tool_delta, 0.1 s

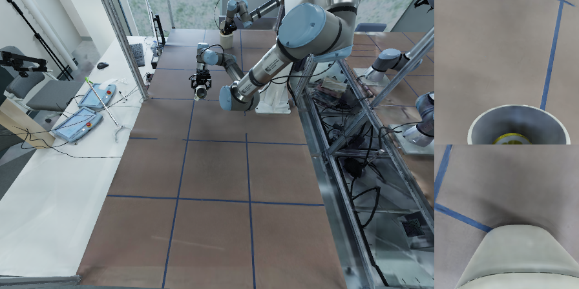R 93 925 1940, -10 97 24, -92 0 -40, 13. L -121 911 1081, -10 94 -32, -96 -18 -22, 81. Camera 1023, 0 82 57, 100 0 0

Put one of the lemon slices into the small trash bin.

R500501483500500500506 L493502502490498533459
